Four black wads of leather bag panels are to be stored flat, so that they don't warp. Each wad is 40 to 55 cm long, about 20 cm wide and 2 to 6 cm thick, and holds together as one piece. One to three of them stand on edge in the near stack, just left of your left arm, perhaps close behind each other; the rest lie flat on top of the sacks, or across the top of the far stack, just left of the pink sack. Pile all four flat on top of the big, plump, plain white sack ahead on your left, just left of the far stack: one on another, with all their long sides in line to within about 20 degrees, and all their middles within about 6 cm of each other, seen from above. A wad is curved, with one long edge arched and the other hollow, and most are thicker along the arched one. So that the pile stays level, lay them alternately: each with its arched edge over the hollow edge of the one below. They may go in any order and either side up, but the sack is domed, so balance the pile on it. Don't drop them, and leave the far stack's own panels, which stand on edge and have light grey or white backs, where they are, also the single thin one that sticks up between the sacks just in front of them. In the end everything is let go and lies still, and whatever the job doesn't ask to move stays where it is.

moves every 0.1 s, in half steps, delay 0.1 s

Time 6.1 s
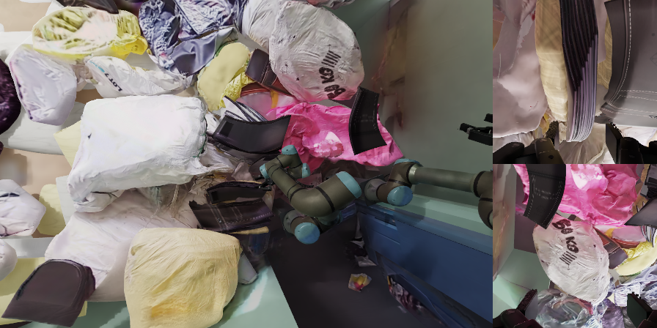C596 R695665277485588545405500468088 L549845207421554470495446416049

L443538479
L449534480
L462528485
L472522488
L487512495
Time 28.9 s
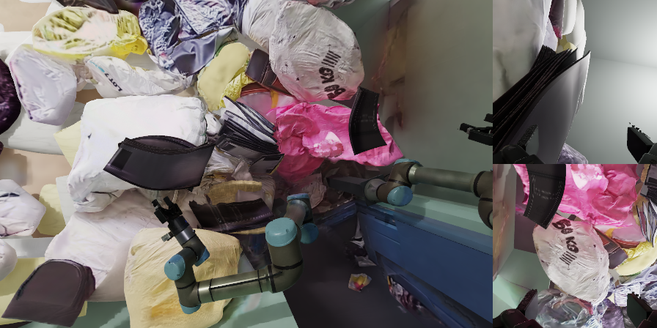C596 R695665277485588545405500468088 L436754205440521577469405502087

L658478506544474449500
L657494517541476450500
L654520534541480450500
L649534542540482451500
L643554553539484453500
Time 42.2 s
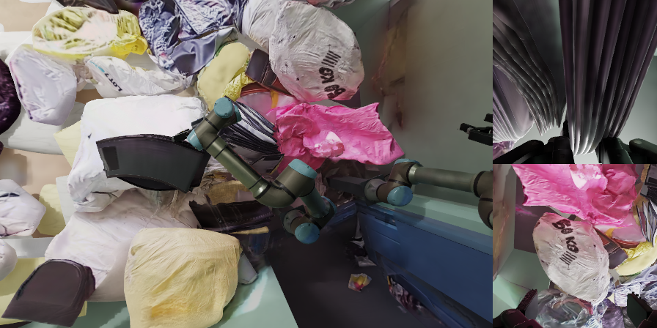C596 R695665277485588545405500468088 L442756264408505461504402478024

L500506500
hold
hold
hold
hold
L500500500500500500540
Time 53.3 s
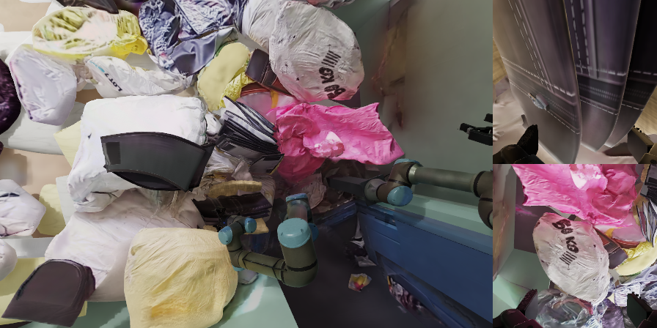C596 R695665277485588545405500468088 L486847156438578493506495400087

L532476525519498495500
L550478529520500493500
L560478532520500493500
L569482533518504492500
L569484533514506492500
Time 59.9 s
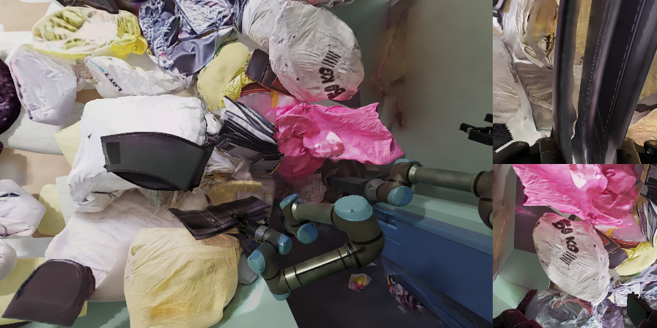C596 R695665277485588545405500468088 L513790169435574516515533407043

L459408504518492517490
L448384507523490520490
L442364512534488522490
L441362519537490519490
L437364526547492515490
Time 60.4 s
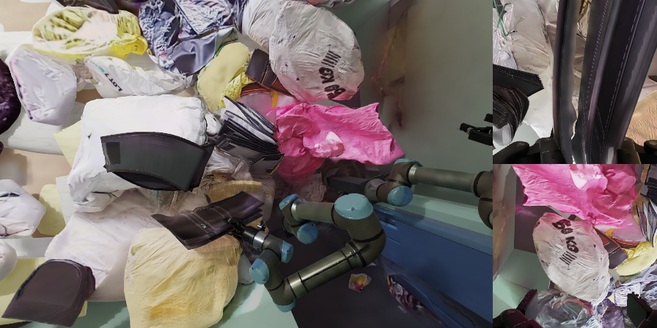C596 R695665277485588545405500468088 L503766171424561523515551415043

L431366532551494511490
L423378541558498504490
L414384549561502498490
L398410561561510494490
L389424567561516491490
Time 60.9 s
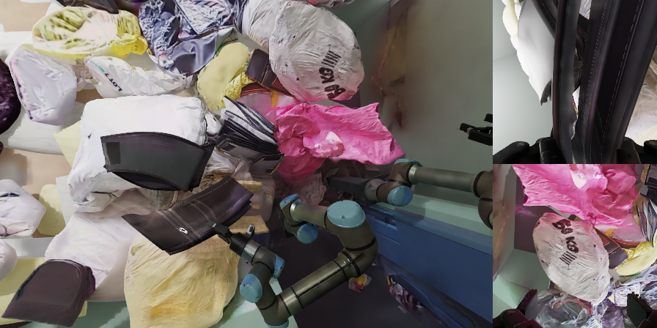C596 R695665277485588545405500468088 L485738180420542543514582445043

L382458580551526492490
L383476587541532496490
L384504597528536504490
L389514600521538508490
L393528604516538512490
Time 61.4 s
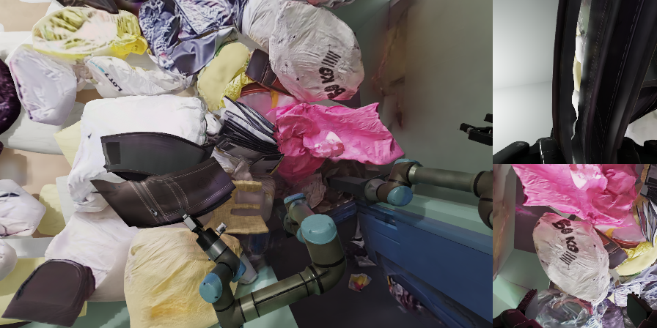C596 R695665277485588545405500468088 L459730199435525572507596473043

L395532605515538514490
L400534604515536514490
L402532601515536511490
L422524579514528504490
L440518560512522500490
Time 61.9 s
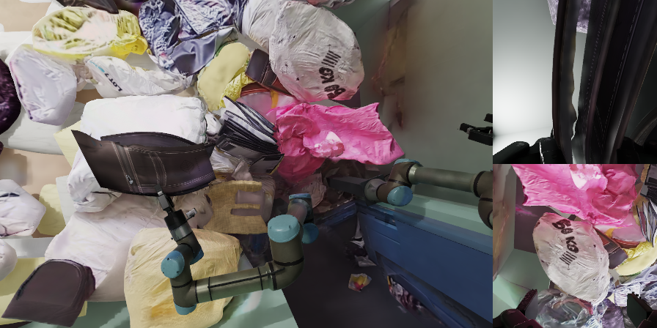C596 R695665277485588545405500468088 L435737222457509590491599486043

L470508529506512497490
L487504514
L500502500
hold
hold
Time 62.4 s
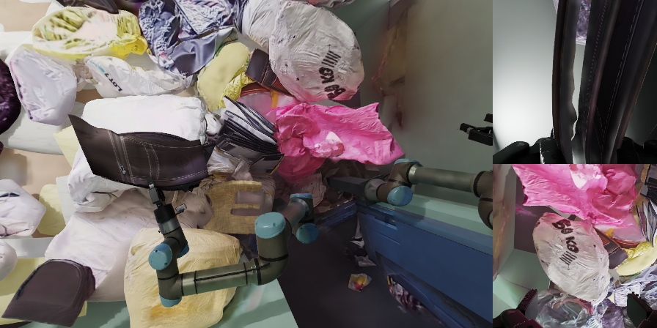C596 R695665277485588545405500468088 L430738228464506593491599490043

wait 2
L503518502
L509536505499498502490
L510546506
L509542505
L503532502
L502524501
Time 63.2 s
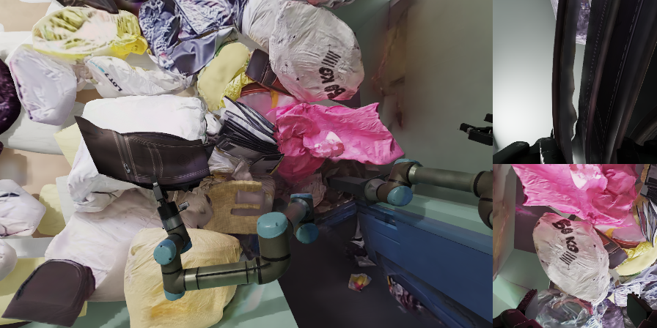C596 R695665277485588545405500468088 L431747228463506593491599490043

L500510500
hold
hold
hold
L500500500500500500521
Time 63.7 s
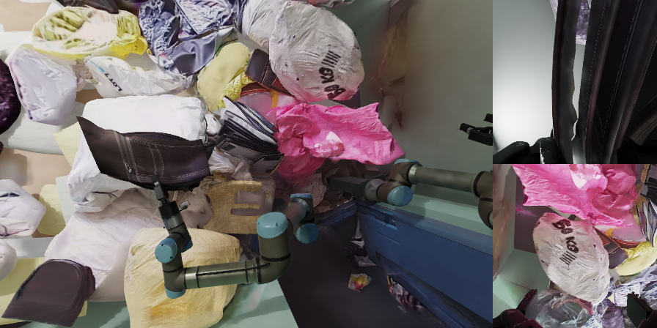C596 R695665277485588545405500468088 L431749228463506593491599490043

L500500500500500500521
L500500500500500500521
L500500500500500500514
hold
hold
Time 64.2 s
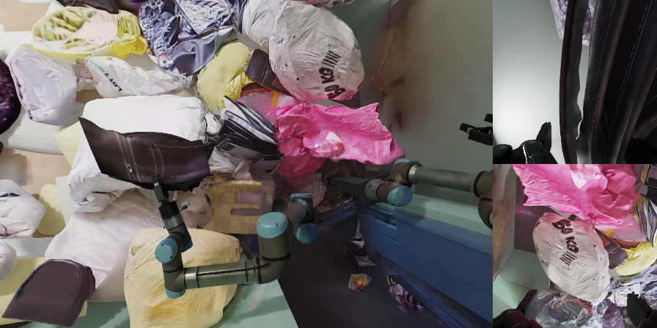C596 R695665277485588545405500468088 L431749228463506593491599490064

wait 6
L502498497
L502498492498500499500
L504498489495500497500
L504498486492498498500
L507502476490498497500
L511504469489498496500
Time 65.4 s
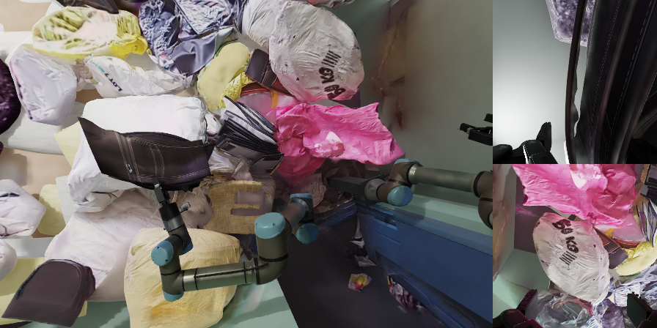C596 R695665277485588545405500468088 L432749227463510592492599486064

L519502451487500495500
L526500439487502495500
L539474414487496495500
L551448400487488495500
L570424395483476493500
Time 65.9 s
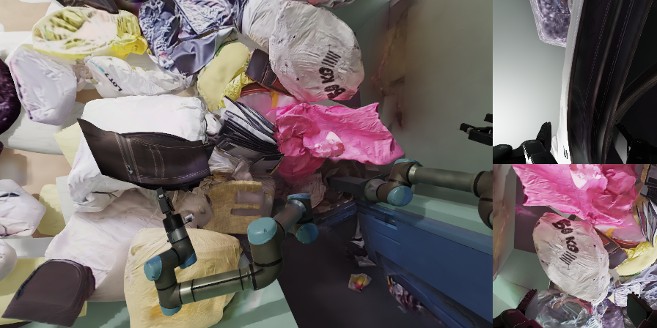C596 R695665277485588545405500468088 L438747213462521590497597476064

L581420401483470490500
L600424412481464489500
L608432417481464489500
L617442434479464488500
L616448445481466489500
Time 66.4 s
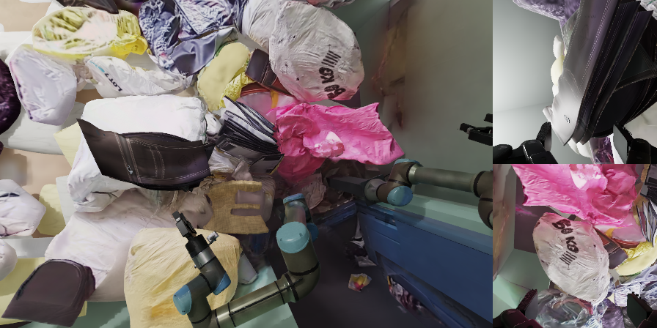C596 R695665277485588545405500468088 L459731192444537574512592464064

L596460466484474491500
L572466479487480495500
L536482493492490498500
L515492497
hold
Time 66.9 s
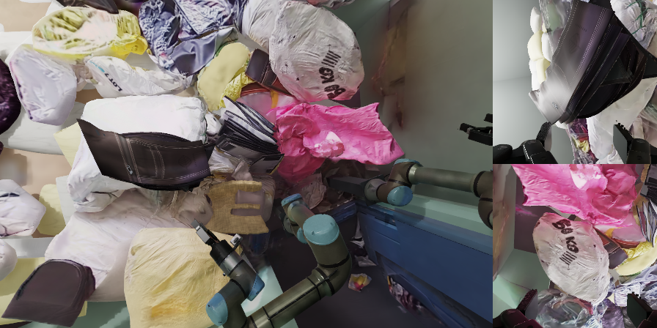C596 R695665277485588545405500468088 L476723186435547559523587457064

hold
hold
hold
hold
hold
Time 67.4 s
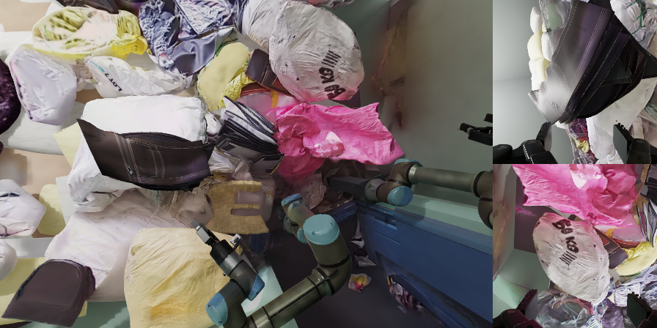C596 R695665277485588545405500468088 L476723186434547559523587457064

hold
hold
hold
hold
hold
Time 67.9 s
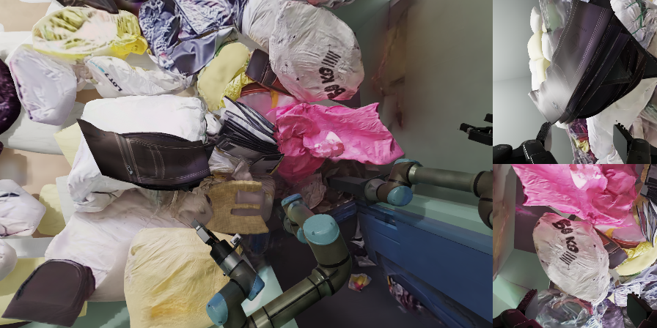C596 R695665277485588545405500468088 L476723186434547559523587457064

hold
hold
hold
hold
hold
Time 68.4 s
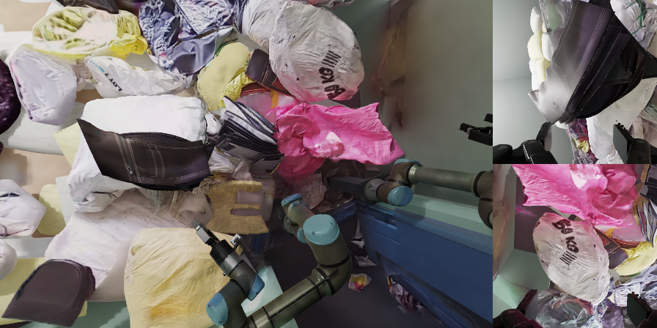C596 R695665277485588545405500468088 L476723186434547559523587457064

done
